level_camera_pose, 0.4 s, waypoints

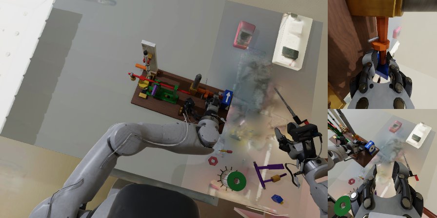R 424 782 100, -25 51 83, 95 -4 31, 44. L 229 956 266, 29 48 83, 16 -87 46, 19. Camera 1031, 0 98 21, 100 0 0
R606696275475551583595496531044 L557739316529548583516413546019

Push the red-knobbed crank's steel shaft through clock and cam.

R634719282494581558590479538044 L557739316529548583516412546000
